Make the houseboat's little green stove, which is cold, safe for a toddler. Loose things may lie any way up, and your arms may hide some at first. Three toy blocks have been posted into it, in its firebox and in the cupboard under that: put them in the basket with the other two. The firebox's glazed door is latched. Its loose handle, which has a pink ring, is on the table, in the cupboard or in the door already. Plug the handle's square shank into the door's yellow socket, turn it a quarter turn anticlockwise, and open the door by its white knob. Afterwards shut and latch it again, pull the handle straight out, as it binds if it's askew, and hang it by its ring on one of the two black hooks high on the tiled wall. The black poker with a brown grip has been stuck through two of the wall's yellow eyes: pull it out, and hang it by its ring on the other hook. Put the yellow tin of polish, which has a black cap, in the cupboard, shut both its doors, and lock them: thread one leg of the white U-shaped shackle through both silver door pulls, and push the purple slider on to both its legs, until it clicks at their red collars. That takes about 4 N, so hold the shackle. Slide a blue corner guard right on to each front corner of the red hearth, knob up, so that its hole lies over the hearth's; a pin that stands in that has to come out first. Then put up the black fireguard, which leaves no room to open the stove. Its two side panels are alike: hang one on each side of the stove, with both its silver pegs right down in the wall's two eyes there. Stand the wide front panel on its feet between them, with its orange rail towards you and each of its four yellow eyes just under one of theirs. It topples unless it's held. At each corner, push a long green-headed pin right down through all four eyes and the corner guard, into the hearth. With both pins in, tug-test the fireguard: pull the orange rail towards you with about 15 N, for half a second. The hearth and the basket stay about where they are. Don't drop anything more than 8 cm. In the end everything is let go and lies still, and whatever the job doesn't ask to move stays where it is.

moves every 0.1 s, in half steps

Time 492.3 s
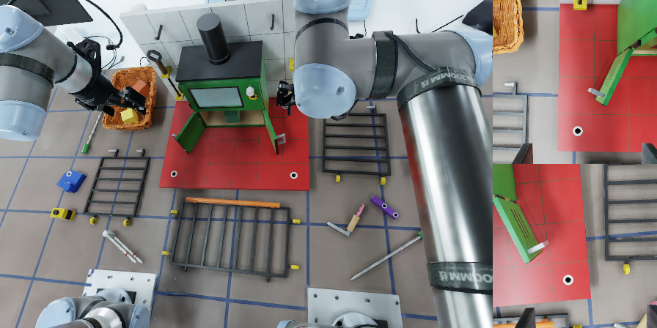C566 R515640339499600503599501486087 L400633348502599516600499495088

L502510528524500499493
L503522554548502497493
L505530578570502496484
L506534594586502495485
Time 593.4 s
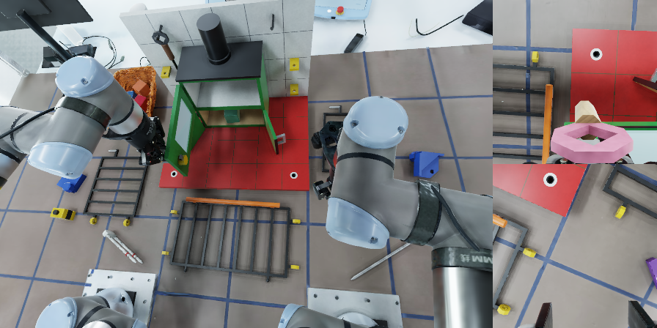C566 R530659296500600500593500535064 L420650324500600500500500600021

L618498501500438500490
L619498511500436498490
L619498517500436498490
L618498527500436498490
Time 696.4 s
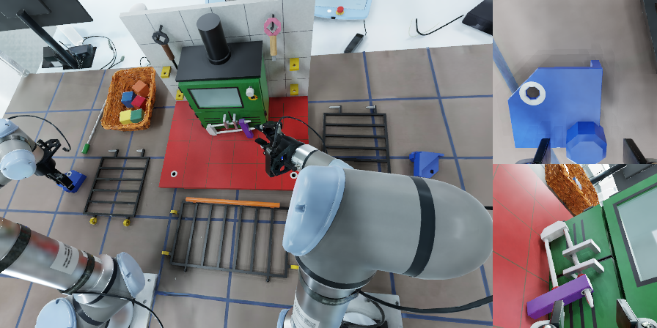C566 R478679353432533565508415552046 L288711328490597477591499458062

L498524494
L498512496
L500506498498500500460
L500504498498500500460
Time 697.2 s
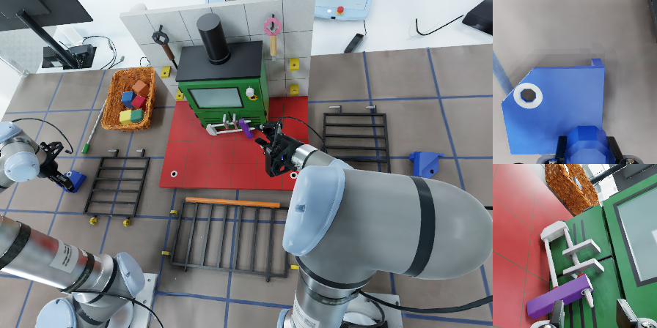C566 R478679353432533565508415552046 L288714327490597476591499458035

L500500502500500500466
L500500502500500500466
L500470502
L500440500
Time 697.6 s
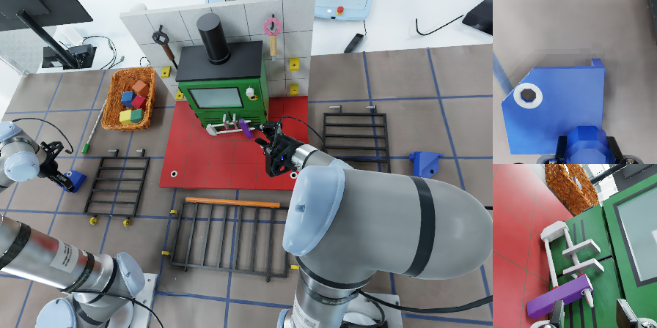C566 R478679353432533565508415552046 L288713327490597476591499458035

L506410500502508500490
L512388499502516500490
L558390492502542500490
L599396488502566500490
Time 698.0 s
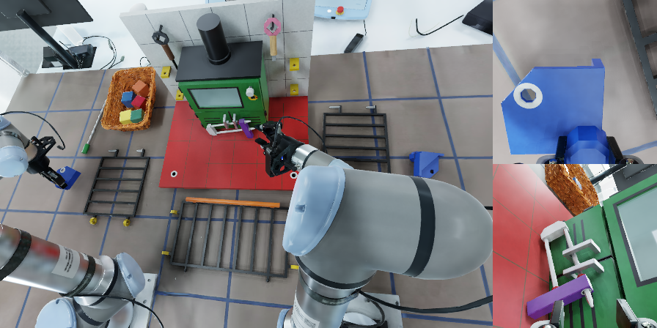C566 R478679353432533565508415552046 L291702327489597477588499452035

L647424479502580502490
L681452473502588502490
L700482469502586502490
L710502467502584500490
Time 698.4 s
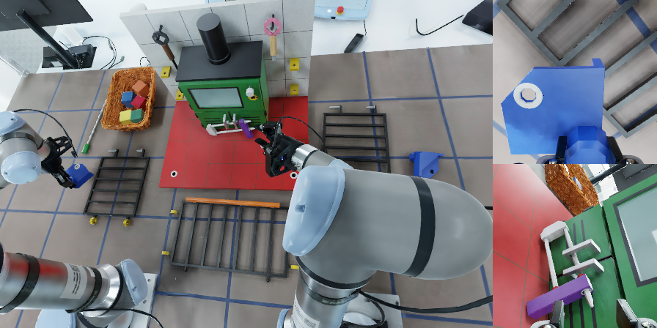C566 R478679353432533565508415552046 L311695324481597483566499425035

L714518467502578500490
L714526467500576500490
L716532466500572500490
L716536466500572502490
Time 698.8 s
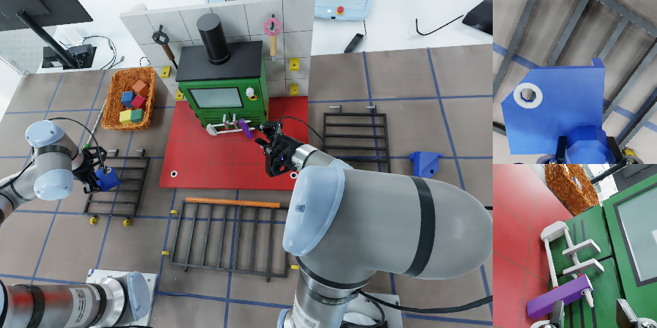C566 R478679353432533565508415552046 L337698321477597490539499408035

L716536464502572502490
L718534464502572500490
L700528467502568500490
L685522470502564500490
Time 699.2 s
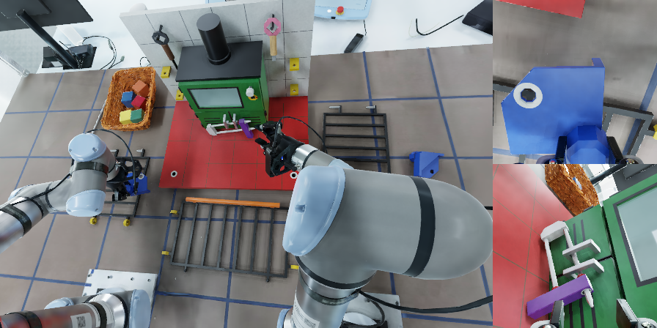C566 R478679353432533565508415552046 L362702317475597497510500401035

L635514478500548500490
L587508485500532500490
L549504489500518500490
L524502495500510500490
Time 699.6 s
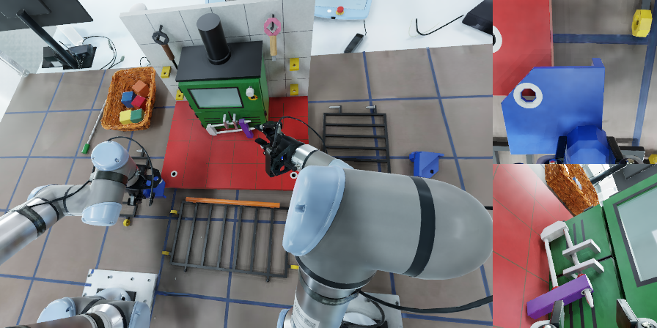C566 R478679353432533565508415552046 L375703315475597501494500400035

L510502495
L504502498
hold
hold
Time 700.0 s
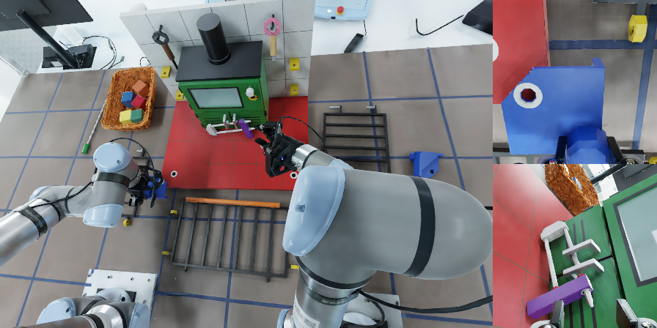C566 R478679353432533565508415552046 L376703315475597502492500400035

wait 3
L498504502
L498512502
L498516502
L498518502
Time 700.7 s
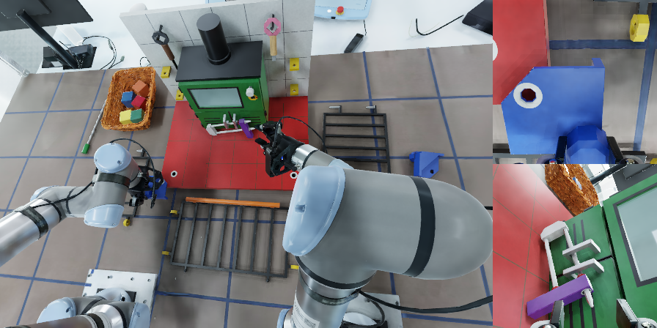C566 R478679353432533565508415552046 L376704315475597502492500400035

L502516504
L504512504
L513510509
L519508515
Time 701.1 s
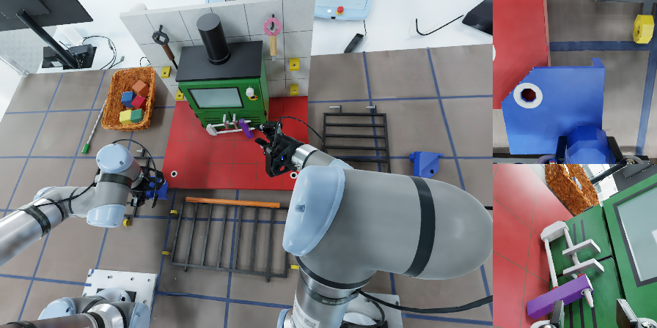C566 R478679353432533565508415552046 L377706315475597502492500400035

L519506515
L519504519
L521504519
L521504519
